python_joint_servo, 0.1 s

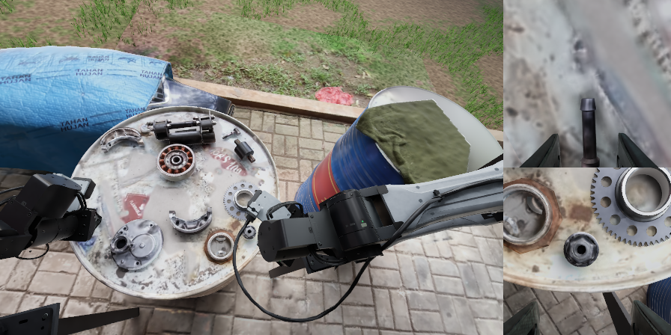R joints 86 60 41 -54 16 42, 62 -180 103, 30 25 -92, 66 -75 1, 57. L joints -43 78 30 -21 -10 -25, 209 224 15, 38 -11 -92, -29 -96 0, 37. Camera -30 -51 613, 44 -23 -87, -25 -96 12
right.servo_j([1.493, 1.039, 0.707, -0.949, 0.282, 0.731])
right.gripper.move(0.057)
left.servo_j([-0.758, 1.362, 0.520, -0.362, -0.178, -0.433])
left.gripper.move(0.037)

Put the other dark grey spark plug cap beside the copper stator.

right.servo_j([1.494, 1.039, 0.707, -0.949, 0.283, 0.731])
right.gripper.move(0.056)
left.gripper.move(0.000)
